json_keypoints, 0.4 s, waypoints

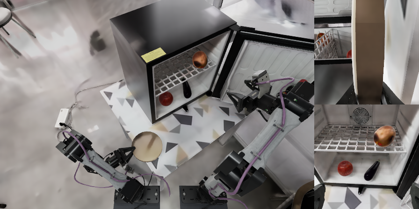R 321 -254 402, 77 56 -30, 59 -81 -1, 90. L 208 182 40, 57 -82 -1, 2 2 -100, 20. Camera -94 37 962, 53 2 -85, 0 -100 -2
{"right": {"points": [228.1, -321.4, 437.6, 288.6, -209.6, 402.4, 352.8, -298.4, 401.1]}, "left": {"points": [139.5, 280.3, 40.3, 208.8, 182.5, 19.4, 207.9, 181.6, 59.7]}}

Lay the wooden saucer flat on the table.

{"right": {"points": [228.3, -321.5, 437.5, 288.8, -209.6, 402.5, 353.0, -298.4, 401.0]}, "left": {"points": [136.9, 278.2, 13.2, 205.8, 180.0, 3.2, 205.6, 179.8, 23.2]}}
